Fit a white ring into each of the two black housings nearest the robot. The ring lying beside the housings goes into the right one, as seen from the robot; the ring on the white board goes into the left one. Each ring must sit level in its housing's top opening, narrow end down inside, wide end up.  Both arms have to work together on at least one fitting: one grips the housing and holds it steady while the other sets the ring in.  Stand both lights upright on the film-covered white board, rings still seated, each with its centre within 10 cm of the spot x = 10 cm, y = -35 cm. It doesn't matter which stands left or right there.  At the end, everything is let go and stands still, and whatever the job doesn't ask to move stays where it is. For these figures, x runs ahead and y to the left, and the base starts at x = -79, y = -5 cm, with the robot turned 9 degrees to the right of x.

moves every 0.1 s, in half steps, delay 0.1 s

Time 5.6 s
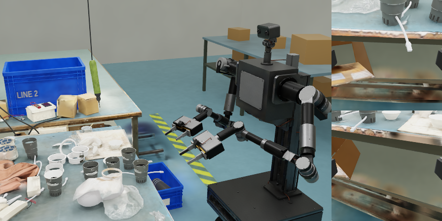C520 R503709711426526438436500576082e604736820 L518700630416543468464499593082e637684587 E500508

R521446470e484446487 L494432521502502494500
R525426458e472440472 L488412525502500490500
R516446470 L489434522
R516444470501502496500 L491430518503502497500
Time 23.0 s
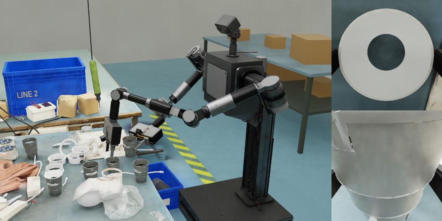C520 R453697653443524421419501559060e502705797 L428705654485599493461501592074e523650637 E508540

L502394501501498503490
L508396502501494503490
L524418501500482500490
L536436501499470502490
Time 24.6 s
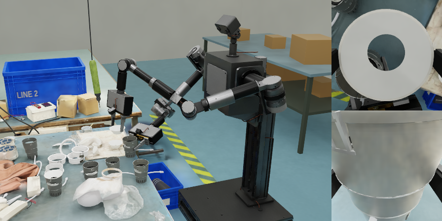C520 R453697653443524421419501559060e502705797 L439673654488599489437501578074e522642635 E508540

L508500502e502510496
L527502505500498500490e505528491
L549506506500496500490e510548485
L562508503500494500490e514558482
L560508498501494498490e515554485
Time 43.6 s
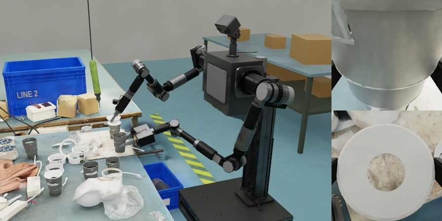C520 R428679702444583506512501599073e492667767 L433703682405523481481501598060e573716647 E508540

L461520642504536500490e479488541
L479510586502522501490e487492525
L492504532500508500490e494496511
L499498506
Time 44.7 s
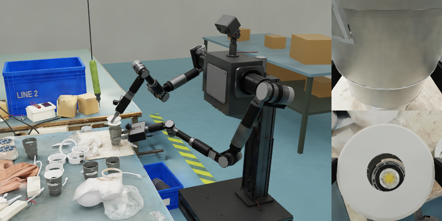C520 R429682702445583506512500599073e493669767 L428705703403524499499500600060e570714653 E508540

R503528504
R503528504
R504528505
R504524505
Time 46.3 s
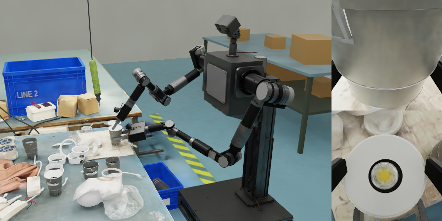C520 R429691704445583507512500599065e495676770 L428705703403524499499500600060e570714653 E508540

R500512500500492500500
R500508500500486500500
R500506500500474500500
R500504500500464500500
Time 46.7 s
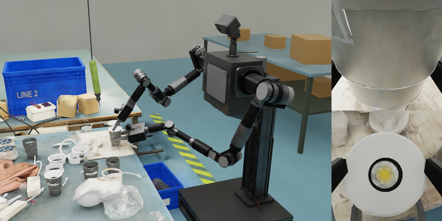C520 R429692703444583501503501600064e495679772 L428706702403524499499500600060e570714653 E508540

R498504504500464500500
R498502504500464500500
R497502501500462500500
R497502501500462500500
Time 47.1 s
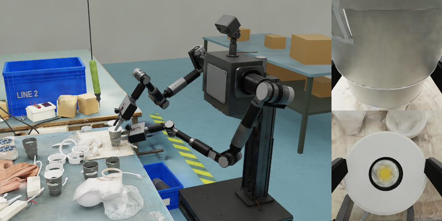C520 R429692702446583483471501596064e493684780 L428706702403524498498499600060e570714653 E508540

R497502505500496500500
R499502506500528500500
R502502501500518500500
R502502496501500498500
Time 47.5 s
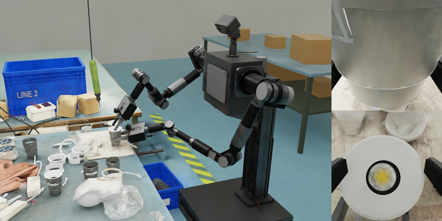C520 R428692703445582485475501597064e492685781 L428706702403524499499500600060e570714653 E508540

R500502500501492498500
R502502501500490500500
R502492501 L500510500
R500484500 L500522500
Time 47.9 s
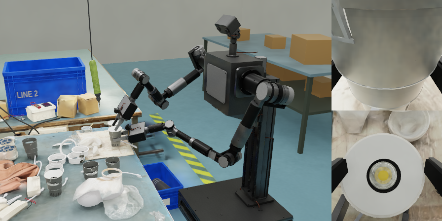C520 R429692703446583483471501596064e492685781 L428706702403524499499500600060e570714653 E508540

R500480500500500500518 L500518500
R500478500500500500518 L501512498
R500476500500500500505 L500506500500498500524
R498476499 L500502500500498500524
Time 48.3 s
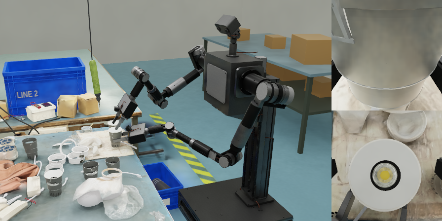C520 R429689703447583484471500596082e491683781 L428708703403523499499500600067e571715653 E508540

R497454505 L525472500501500498508e504502488
R497432514 L550444499e514508487
R493420517 L560432502
R493420517 L560436502
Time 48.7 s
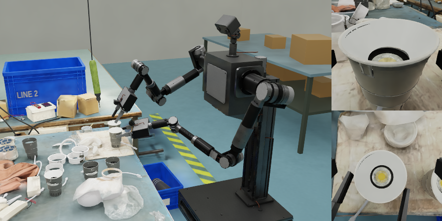C520 R428679705447583484471500596082e488678779 L434698703403522499499499600083e571715652 E508540

R495452509e496476486 L533462502
R497486501e506496489 L509492500
L501504498
L500504500
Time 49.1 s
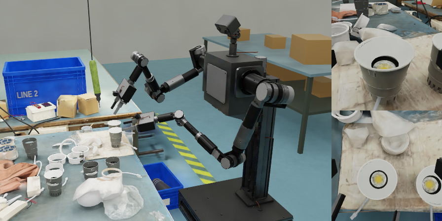C520 R427670707446583483471500596082e486673777 L440691704402522500499499600083e573716652 E508540

L500504500
L501504498
hold
hold
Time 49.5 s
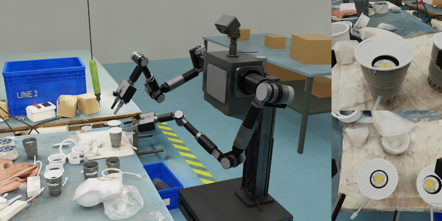C520 R428670707447583483471501596082e486673777 L440691704402522500499499600083e573716652 E508540

hold
hold
hold
hold
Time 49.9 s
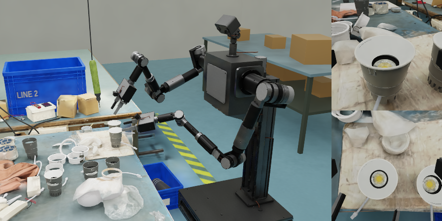C520 R428670707447583483471501596082e486673777 L440691704403522499499499600083e573716652 E508540

hold
hold
hold
hold
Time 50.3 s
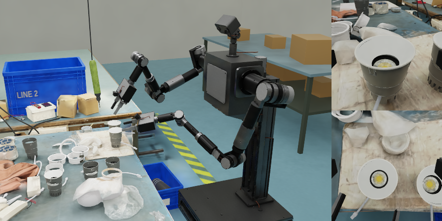C520 R428670707447583483471501596082e486673777 L440691704403522499499499600083e573716652 E508540

done
